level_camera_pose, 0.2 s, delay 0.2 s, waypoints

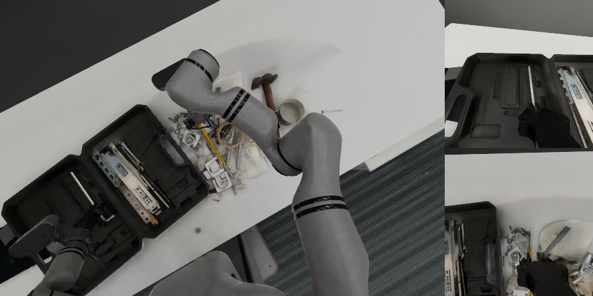R -63 647 129, -7 100 -4, 83 8 56, 23. L -393 666 -138, -29 89 36, 78 0 62, 8. Camera 706, 1 100 8, 100 -1 0
R484662282493600496583508556023 L402667216471589536578500562008

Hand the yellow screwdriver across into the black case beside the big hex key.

R484671282493600496583508556022 L402667216472589536579500561019
